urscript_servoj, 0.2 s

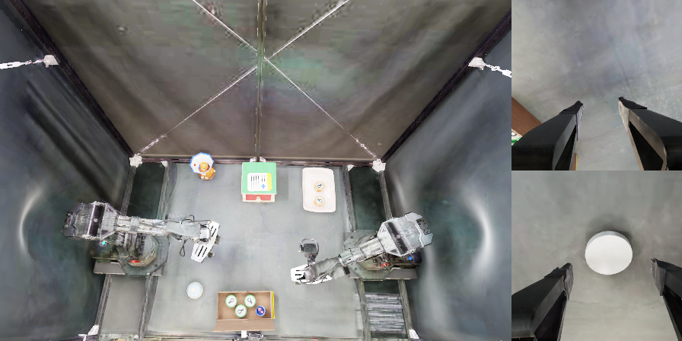R joints 20 0 43 -1 47 108, -99 -202 38, 0 0 -100, 4 -100 0, 62. L joints 3 -10 40 -3 52 -155, -1 165 110, -6 -16 -99, 93 -37 1, 29. Camera -212 17 1258, 43 -1 -90, 1 -100 1
servoj([0.3507, 0.0053, 0.7430, -0.0117, 0.8271, 1.8770]) # right
rq_move(40) # right
servoj([0.0527, -0.1776, 0.7018, -0.0561, 0.9061, -2.7064]) # left
rq_move(155) # left

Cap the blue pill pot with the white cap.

servoj([0.3422, 0.0419, 0.7577, -0.0023, 0.7732, 1.8633]) # right
rq_move(45) # right
rq_move(150) # left
